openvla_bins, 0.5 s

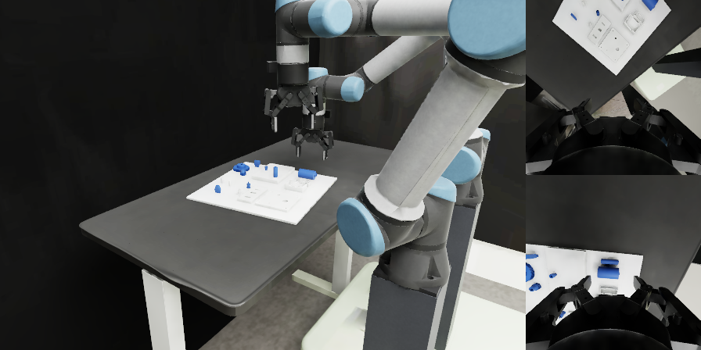R 173 -66 1367, 0 93 37, 93 14 -35, 85. L 75 -117 954, 3 94 34, 98 -10 19, 85. Camera 527, 0 -93 -37

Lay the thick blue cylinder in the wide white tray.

124 135 130 128 133 131 255 128 128 128 128 128 128 255
